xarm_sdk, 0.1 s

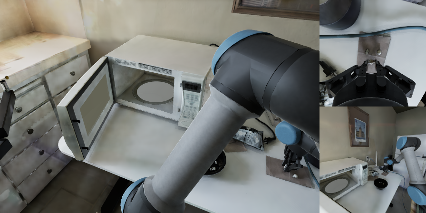R 548 -312 33, -1 0 -100, -99 -12 1, 23. Camera -129 -6 728, 75 28 -60, 35 -94 1
arm.set_servo_cartesian([548.0, -312.0, 32.8, 179.6, -0.2, -82.9])
arm.set_gripper_position(228)

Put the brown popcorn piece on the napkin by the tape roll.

arm.set_servo_cartesian([547.7, -311.0, 31.1, 179.6, -0.1, -83.0])
arm.set_gripper_position(227)
